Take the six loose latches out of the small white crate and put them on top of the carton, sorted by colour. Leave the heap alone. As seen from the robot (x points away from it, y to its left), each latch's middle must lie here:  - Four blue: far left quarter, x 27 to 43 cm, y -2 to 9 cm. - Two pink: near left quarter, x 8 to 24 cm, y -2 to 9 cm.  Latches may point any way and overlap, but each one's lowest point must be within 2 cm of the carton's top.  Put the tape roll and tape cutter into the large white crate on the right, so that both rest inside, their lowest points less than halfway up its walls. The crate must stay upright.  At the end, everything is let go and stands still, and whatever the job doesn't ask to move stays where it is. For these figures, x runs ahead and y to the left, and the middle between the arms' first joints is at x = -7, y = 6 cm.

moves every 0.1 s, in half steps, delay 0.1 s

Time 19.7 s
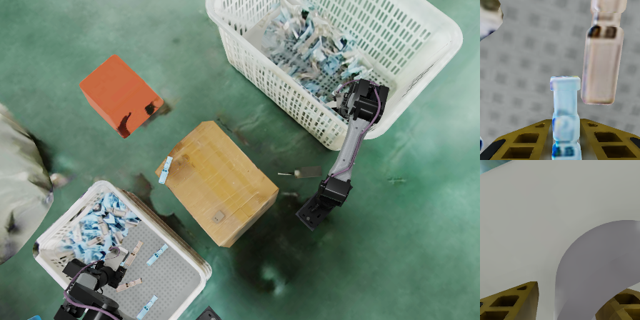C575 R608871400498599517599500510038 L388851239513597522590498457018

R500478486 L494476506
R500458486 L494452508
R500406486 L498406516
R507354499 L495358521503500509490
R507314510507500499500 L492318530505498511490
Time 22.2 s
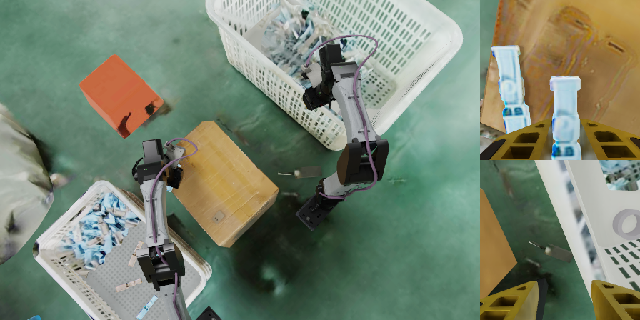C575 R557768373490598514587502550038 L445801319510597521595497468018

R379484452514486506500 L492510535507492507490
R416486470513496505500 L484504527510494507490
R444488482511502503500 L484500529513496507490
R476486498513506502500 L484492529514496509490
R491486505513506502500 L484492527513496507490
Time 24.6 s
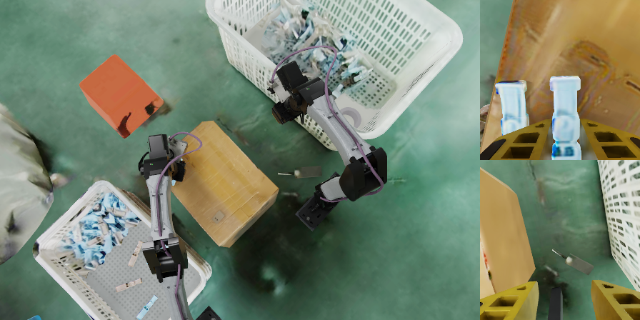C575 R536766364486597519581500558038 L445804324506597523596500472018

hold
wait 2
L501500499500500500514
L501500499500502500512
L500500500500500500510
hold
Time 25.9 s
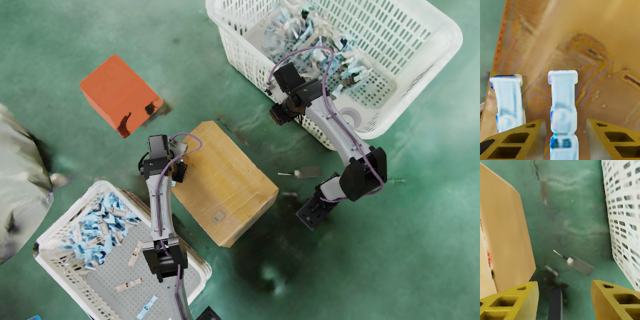C575 R533766362485597519579500562039 L445805323507598521596499472029

R458526416499456499506 L436416387504506502506
R453526410501448499500 L422424375511512503506
R450530407501438499506 L434448364514518503511
R448532405499432499500 L452470360513524505508
R450530410499430499506 L475480358511530503511
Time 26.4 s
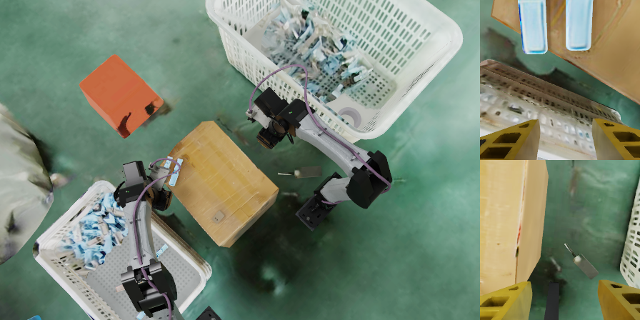C575 R522772345482598512555500584049 L433796294508598516596497472040

R451530411499428499500 L482480360511534506507
R454530411499426499505 L488480357511536506511
R455534413497424497500 L486480353510536504508
R454538414496424496505 L485484348507536504509
R457542414496424496500 L489490344506536503505
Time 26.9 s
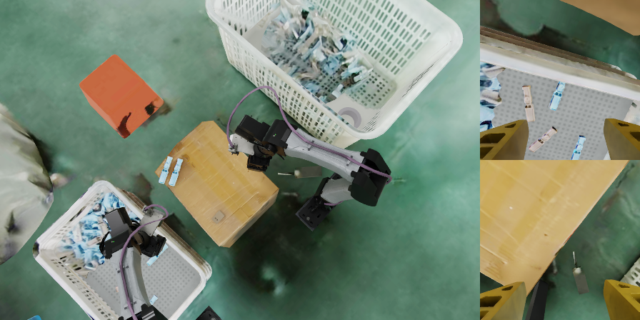C575 R510775328479598504511498599057 L429794261509598515591498459056

R455542413496424496500 L494500340504536504500
R455538413496424496500 L498508336501538501500
R451542408497424494500 L498532339500536500500
R445540408497424497500 L495552344500536500500
R441538410499428501500 L495588367500534500500
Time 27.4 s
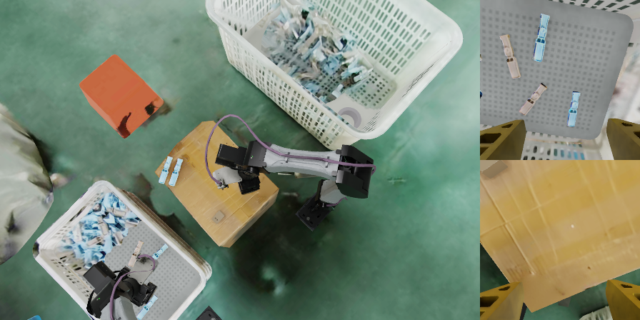C575 R500783310486599494462500593059 L425797228509599514586499449059

R443538414497432503500 L487610391503532503500
R449542421497442503500 L476636429504530504500
R452542427499450501500 L466654453504524507500
R463540441497464500500 L460652472505520511500
R469534453496476501500 L454642481507516516500
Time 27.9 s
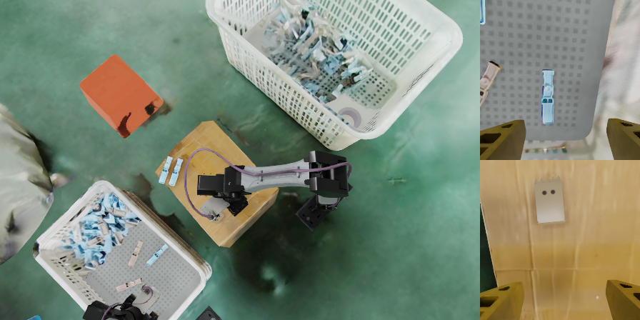C575 R489792293490599490430500571059 L424822207518598511581492442059

R478528466496486501500 L454612489507512519500
R482526470496492501500 L462592495505510517500
R486522474496494501500 L472564502504508516500
R488520479 L482550504503506511500
R492518483 L489534503503506509500
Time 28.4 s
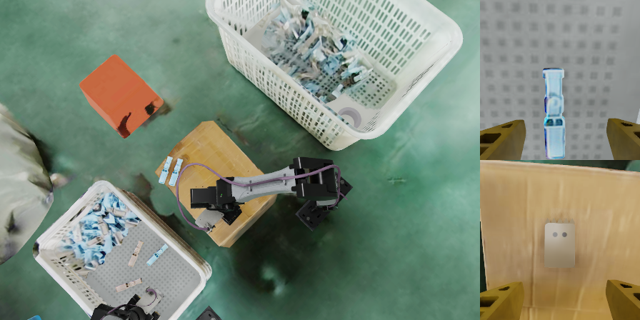C575 R484797287490599489424499565059 L420843205514598513579497438059

R493516484 L496526501501504504500
R497512489 L503514500
R502508493 L507508499
R504506496 L510504499
R504506496 L513504496
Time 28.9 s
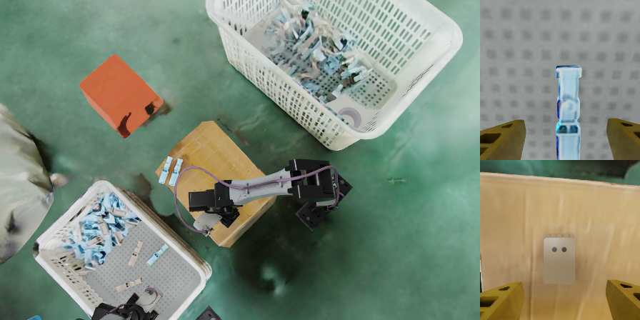C575 R482799285489599489424499565059 L417847206510599514578501438059

R506506494 L516504496
R506506494 L517504495
R507506496 L517502495
R506506497 L514502495
R506504497 L513500496
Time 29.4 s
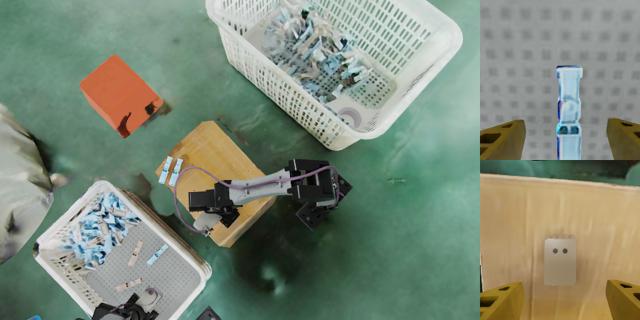C575 R482799285489599488424499565059 L417847206510599514578501438059

R504504499 L513500496
R504502499 L511500497
R504502502 L509500497
R504502502 L504500499
R504502502
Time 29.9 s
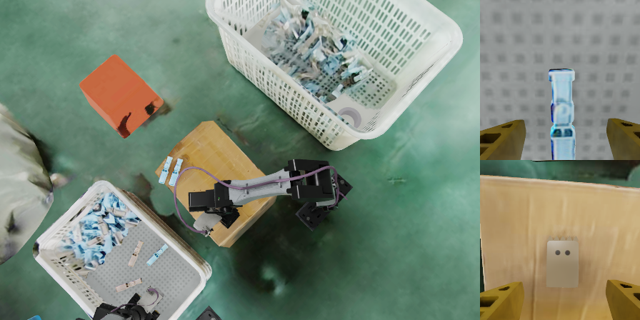C575 R482799285489599487424500565059 L418847206511598513578499437059

hold
R504502502
R504502502
R504502502
R504502502
R504502502
R504502502
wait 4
R492508497 L496508501
R485518493501502499500 L493514504
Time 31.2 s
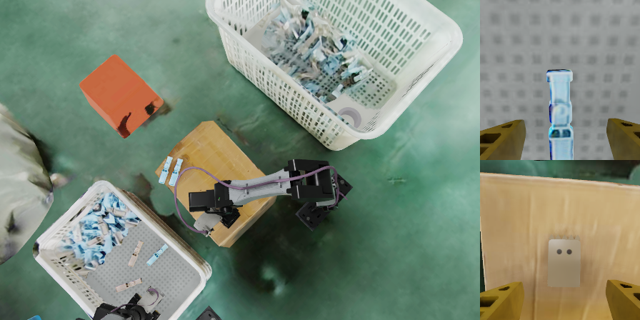C575 R483799285490599487424501565059 L419847206512598513578499437059

R482526490 L491518505
R475524488 L484518507
R472510488500502508500 L483514505501500507500
R473504489500502511500 L487514504503500509500
R476498492500502508500 L487508504503500509500
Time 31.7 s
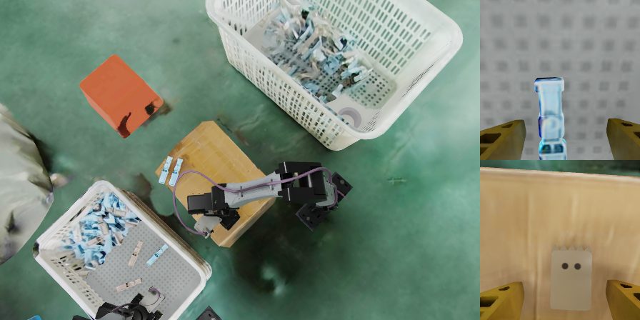C575 R483805284494599487425504566059 L420850205515598512578496437059

R483498494501500507500 L487504504501500507500
R487500495 L490502504503500506500
R487500495 L490500504
R487500495 L490500504
R489500497 L493500504
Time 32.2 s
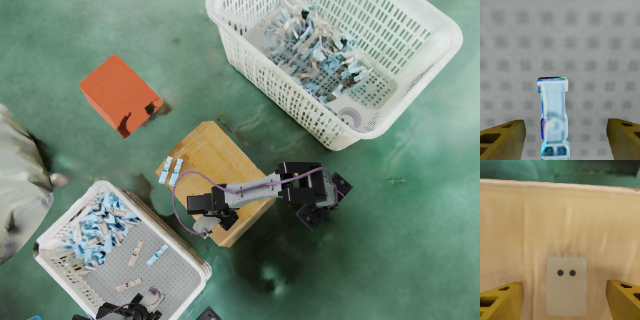C575 R482805283492599487425503566059 L420851205513598513578498437059

R490500498 L493500504
R492500500 L496500504
R493498501
R496498501
R496498501
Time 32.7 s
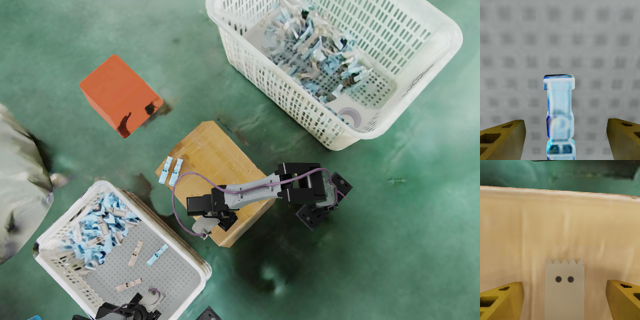C575 R481805283491599488425501566059 L419851206511599513578499437059

R497496500
R497496500
R497496500
R497496500
R497496500
R497498500
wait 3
R500500500499500499485 L500500500500500500483
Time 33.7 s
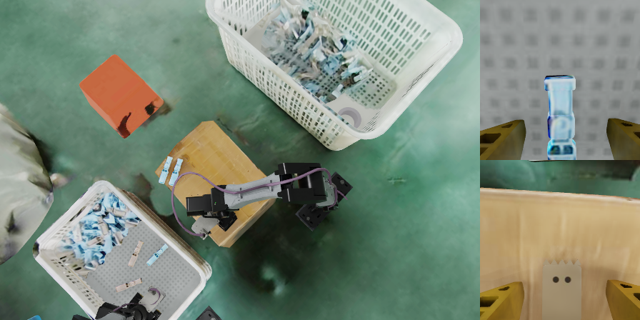C575 R481805283490599488425501566059 L419851206511598513578500437059

R500500500500500500485 L500502500500500500483
R501500499499500499460 L500502500500500500460
R503502500499500499460 L500502500500500500460
R503502500499500499471 L500502500500500500472
R506502500499500499476 L500502500499500499483
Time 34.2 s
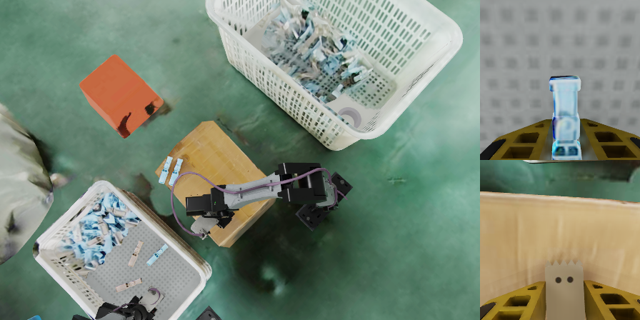C575 R480804283489599488425500566025 L419851206511598514578500437018

R506502500499500499476 L500502500499500499483
R506502500499500499476 L500502500499500499483
R506480500 L503484503
R504456499 L506466506
R503406497499510499490 L510434510
R496356498498518504490 L511404512
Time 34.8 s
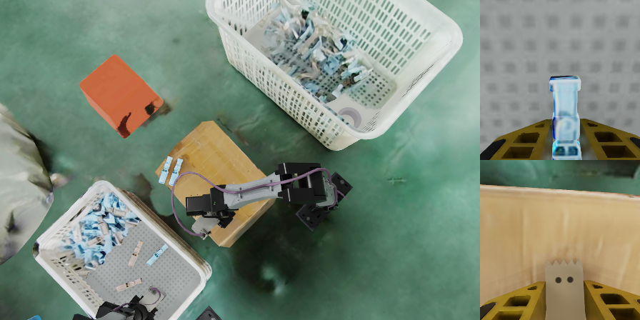C575 R481803283492599488425502566025 L420850206512598513577499436018

R504324510498546507490 L511380514
R522314523498568507490 L519370515
R555348552500588500490 L534368515497494494490
R576386577502598496490 L546368514496492490490
R588428601502606493490 L550370521496490487490
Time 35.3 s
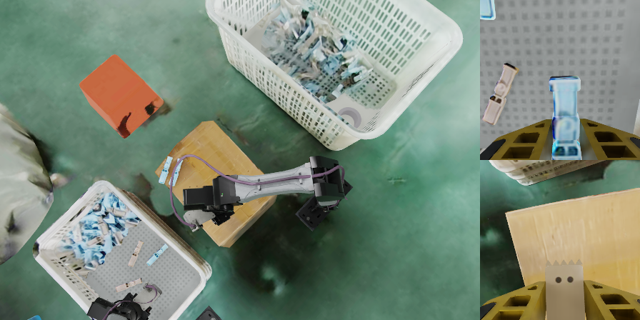C575 R481774285483598489449501586025 L419827211506599515575505435018

R589452611503610497490 L546370531495488489490
R591474610503610497490 L546380551496484490490
R587484605503610500490 L547390563496478490490
R578488602506610503490 L549408577496474490490
R576492599507610504490 L546420589497470491490
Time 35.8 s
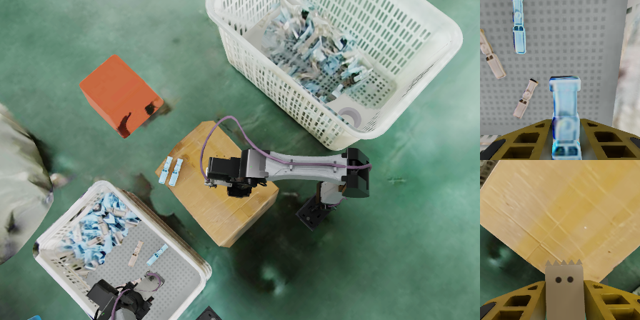C575 R498767305483599500513503599025 L426804223508599514576503435018

R576492599507610504490 L542436601499466496490
R577492601510608504490 L536448610500464497490
R578490602510608504490 L530466615499462499490
R581490602511608503490 L524476621499460499490
R588492604510608502490 L521482626501460501490
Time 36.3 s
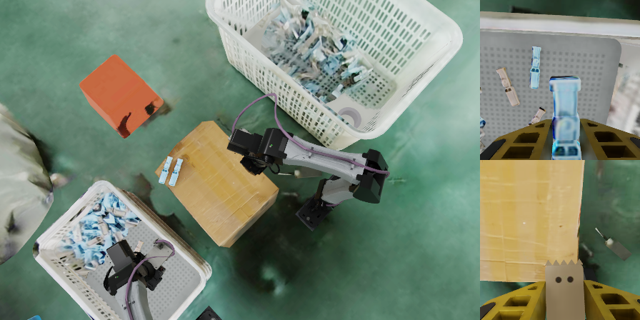C575 R512766324487598512573502568025 L436796245511599512582498442018

R595492603511608500490 L517484631503460506490
R608494607513606499490 L514484633504462507490
R616492610513604499490 L511484636505464509490
R628492613511592497490 L511482639508466509490
R633492613510580496490 L512482637507468507490
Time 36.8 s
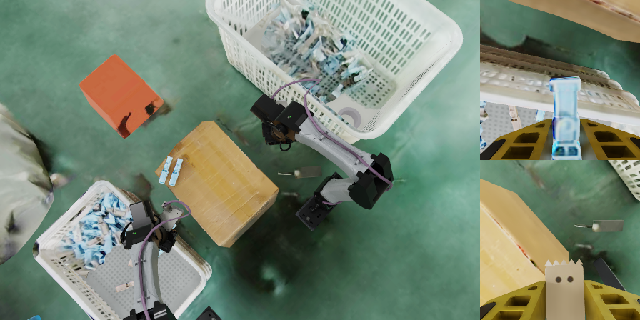C575 R531766345498598518600501504025 L443796270510599512589496456018

R635492609510550496490 L514482633504472507490
R632490609509522495490 L515484632504474507490
R630486610511502495490 L516486626503476506490
R626484612511490497490 L518488621503478506490
R626486609513484499490 L516494609501482507490
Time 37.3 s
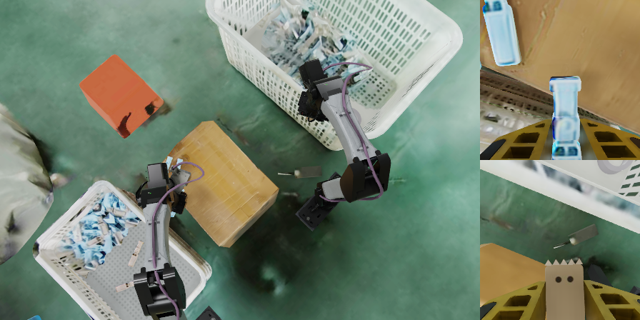C575 R560767365507598517595499468025 L449796299508599515594498465018

R628486608511480497490 L515500599500486506490
R631486608511480497490 L510506577500490506490
R631486608511480497490 L504512560498490504490
R628508602511482497490 L499514537497492506490
R622528596510484496490 L495514530498492507490
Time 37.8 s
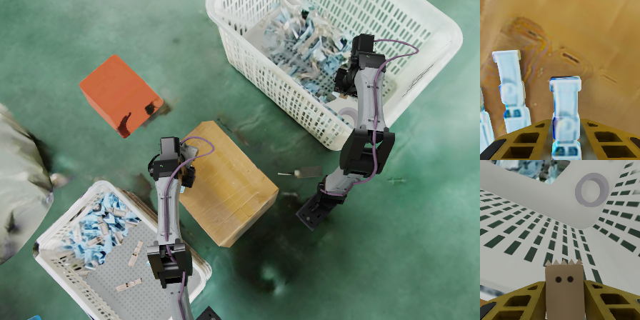C575 R589768384505598518595500469025 L454800318507599516595498469018

R593558577509484495490 L494512520500494506490
R569574567510486496490 L493510515501494507490
R538562549511488495490 L490506515504496507490
R523550536511492495490 L488502517506496506490
R515528524510494496490 L488494517507496507490
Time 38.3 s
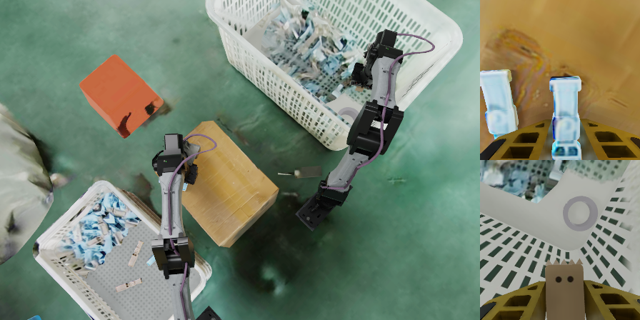C575 R604781395504598518596501473025 L455805320507599512595497470019

R514510520509496495490 L490492518508496506490
R514502514507498496490 L488492517508496506490
R513502510507498496490 L488492517507496507490
R510502507504500496490 L490492515507496507490
R511502506 L490492515507496507490
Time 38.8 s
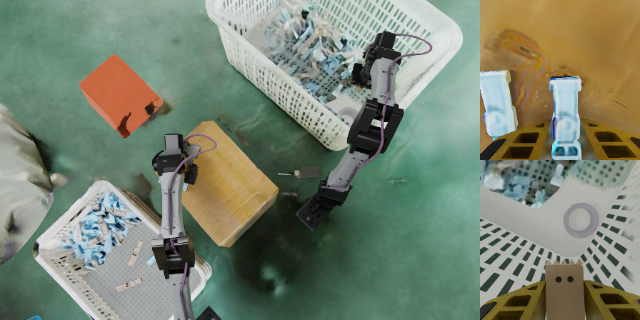C575 R604783398504598520597501475025 L455805320507599512595497470019

R508500503 L490492515507496504490
R507500502 L491492514507498504490
R506502500 L493492513506498503490
L496494507
L498494504
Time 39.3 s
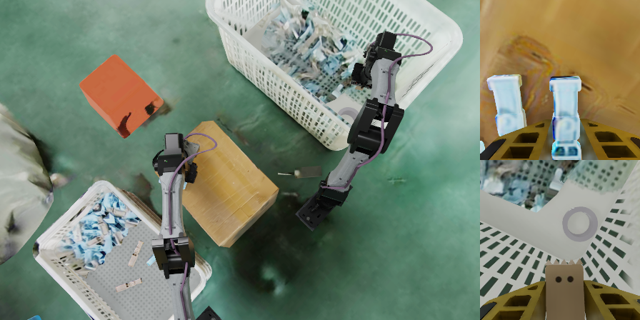C575 R605783398505597522597501475025 L454805321504599515596500472019

hold
hold
L500502494
L500504494
L500504494
L500504494
L499504496
L500504497
L500504497
L502504496
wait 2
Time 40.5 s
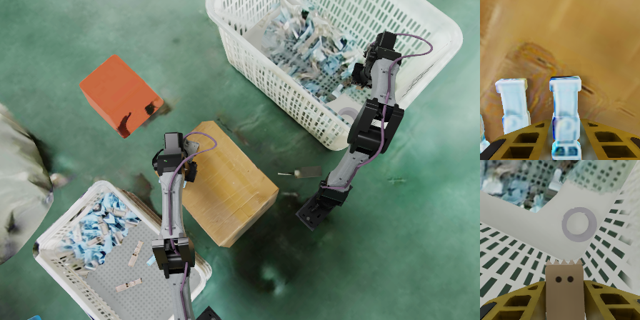C575 R605783398505597522597500475025 L454804322504599516596501472019

hold
hold
hold
L501494501
L500494503
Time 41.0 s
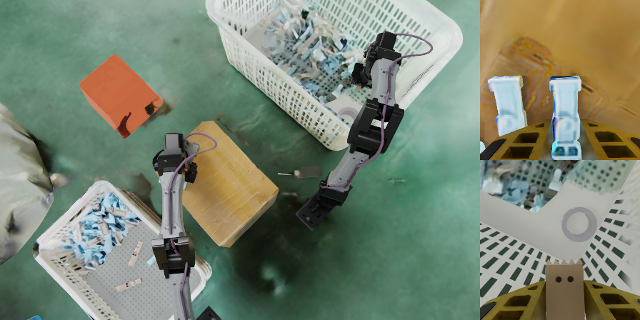C575 R605783398505597522597500475025 L454805321504599514596500472019

L500494503
L500492506503500500514
L500492506503500500512
L501492504503500500510
L500492506
L498494504
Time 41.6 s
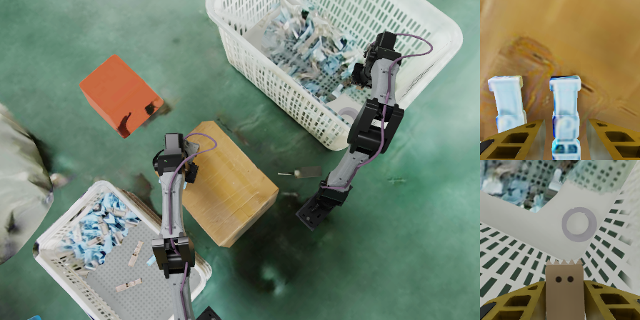C575 R605783398505597522597500475025 L454805321504599514596500472030

L500494503
R493518501 L496472496
R489538505 L493450487
R477572514499500501490 L474428456
R473594526500500500490 L458408427504504499500
R464614537500498500490 L432414388510510499509
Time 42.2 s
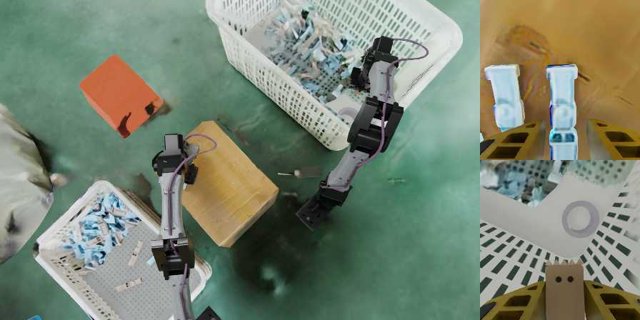C575 R604791397504598518597500475025 L454803317504599511596499472030

R459622542501498499490 L415432379518518499509
R464626546504500499490 L414464372521526499513
R468626545507502499490 L421486377524534499509
R474628545507502499490 L431496378526542498513
R476630542509502497490 L435494374527546496509
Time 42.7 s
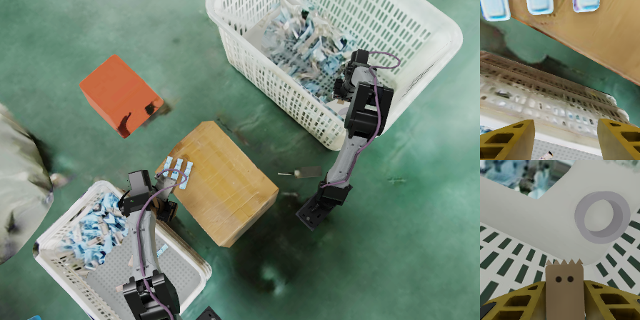C575 R597819399502599511597500476025 L437794286508599513594497465048

R481630541511502497490 L436494373527548496511
R484632538511502497490 L441500369526550495507
R488626534511502497490 L446528371523550495500
R492622532513500496490 L455554374519550493500
R496602540516500496490 L473596402517548495500
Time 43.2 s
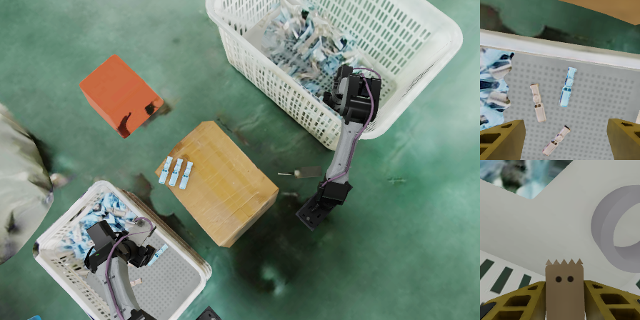C575 R594848399502600508597500475025 L422797257516597521585497448060

R499582548518500496490 L485624429517546495500
R499562551518500496490 L498654466514536497500
R498552547516500496490 L506674492511526497500
R496544540511500497490 L507666507513518502500
R495540532510498499490 L501652518514510503500
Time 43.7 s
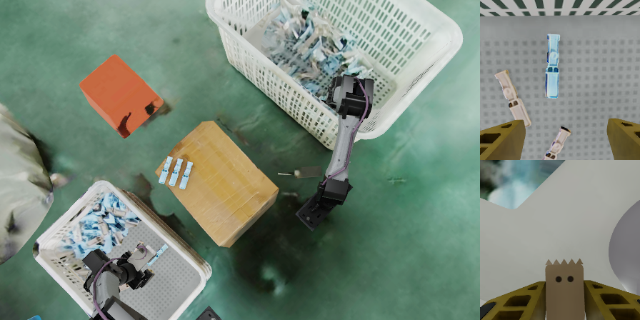C575 R594866401503599511597500475025 L419824242525595519575494434060

R494532528509498497490 L502620523514506506500
R494528525509498497490 L508596526513504505500
R494522525507498499490 L514566523511504503500
R492518524507498499490 L521552519508504500500
R492514524507498499490 L522538512
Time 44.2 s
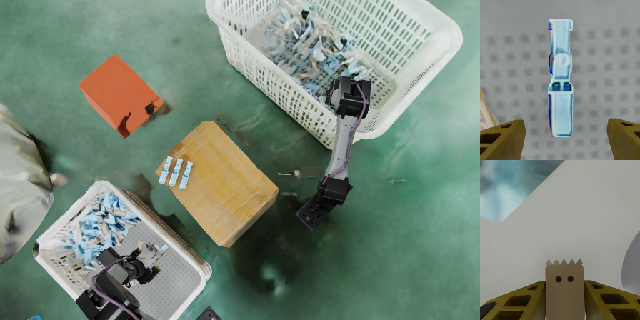C575 R594873401503599512597500475025 L418845246522595523572500431060

R492512521507498499490 L522532506
R492508521507498499490 L523522501502498493500
R492506521507498499490 L523514498500498492500
R492506521507498499490 L521510496500498492500
R492506521506498500490 L523508495499500490500
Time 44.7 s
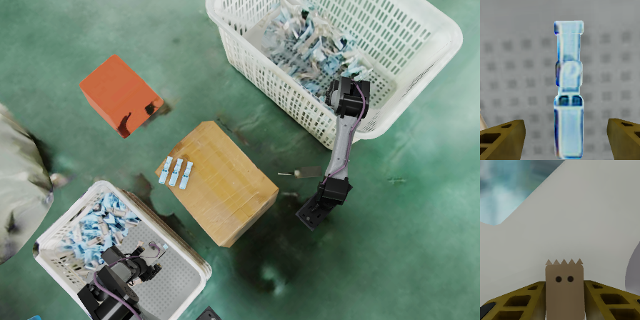C575 R594874402503599513597500475025 L418849247520595524572503431060

R492506521506498500490 L523508495499500490500
R492504521507498499490 L524508493499500490500
R492506521507498499490 L523508492497500491500
R493506518507498499490 L520506492497500494500
R493506518507498499490 L514502492
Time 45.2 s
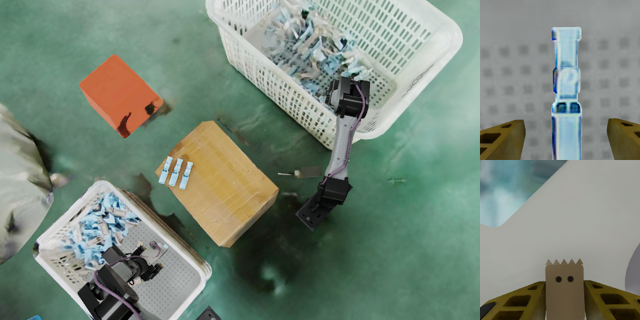C575 R594874402504599512597500475025 L419850248522594525572502431060

R493504518506500500490 L512502492
R493504518506500500490 L506502492
R493506518507500502490 L502500496
R493506515507498502490
R494506514506500500490
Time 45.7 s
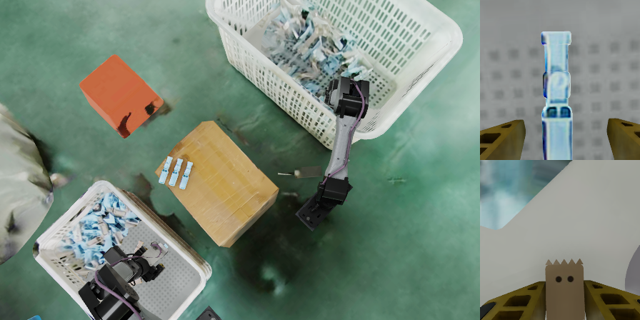C575 R594874402504599512597499475025 L421850247523594524572500431060

R494506514506500500490
R494504514506500500518 L497500500500500500483
R494504514506500500518 L496502501500500500483
R494504514506498500515 L496502501500500500460
R497500506 L496502501500500500460
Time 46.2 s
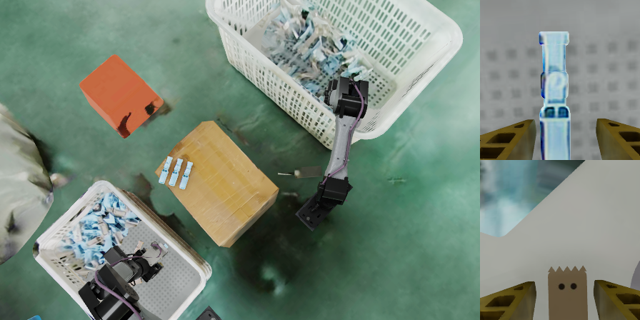C575 R594875404505599514597499475041 L421850247524594524572499431037

R497500506 L494500503500500500472
R497498506 L491500505501500501483
R497500506 L493500507501500501483
R497500506 L494500506501500501483
R496484501 L491476503
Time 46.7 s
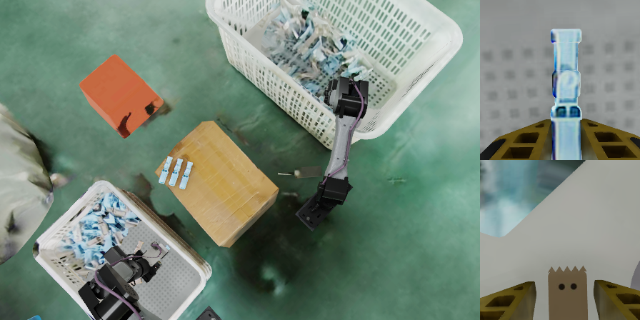C575 R594875404505599514597499475042 L422850247525594523572498431018

R496470498 L490454501
R496436487 L489400497
R500404480 L480350497
R506364486 L480314494504498504490
R511338503 L492308486
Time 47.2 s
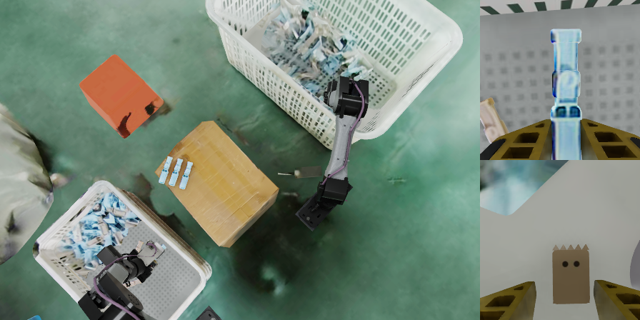C575 R593871401504599514597499476041 L419837248523594525573500431018

R517328500 L517318495496490496490
R519334485 L534324509493484493490
R519344468491500503500 L560350545493474493490
R522350457489502503500 L582372577492466491490
R524350450489502503500 L598414603493458493490
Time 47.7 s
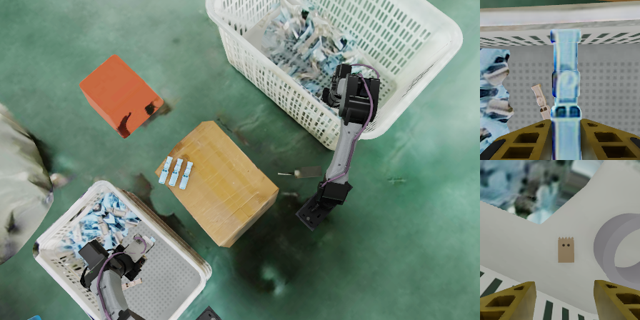C575 R594841406505598521597500476041 L420803254519594529577504436018

R522348448487500501500 L596444615493450496490
R520348448489500503500 L588466626496446498490
R520348448490500501500 L577478639499442501490
R521344455493500501500 L572490647500444503490
R522338459497500500500 L570496652501446504490
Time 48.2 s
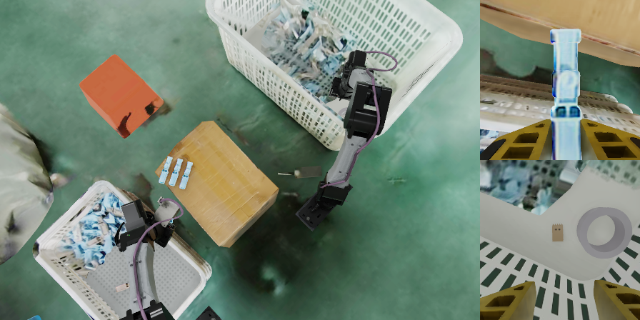C575 R597815403505598520597500475041 L444795278518595527587497451018

R522336459500500500500 L563500647506456506490
R521338455 L559502643507464507490
R519346454497500500500 L540512614507472507490
R517352451497498500500 L526518591507480507490
R514370448 L511520558506484506490
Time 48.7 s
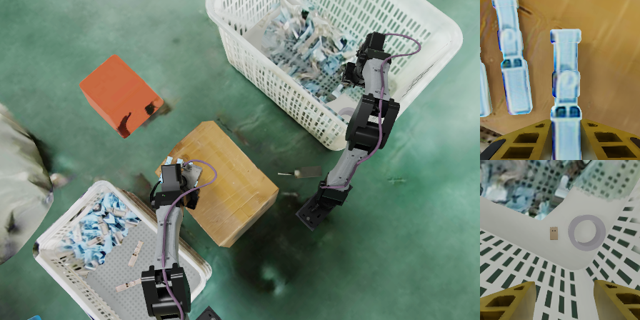C575 R601787403507597525597500475041 L460799304513595528594497466018

R511382445493500501500 L502520545507488507490
R510406449493500501500 L494512537508490506490
R507424449493500501500 L492506535510494507490
R504444452494500503500 L494496534513496507490
R502456456 L492492530513496507490
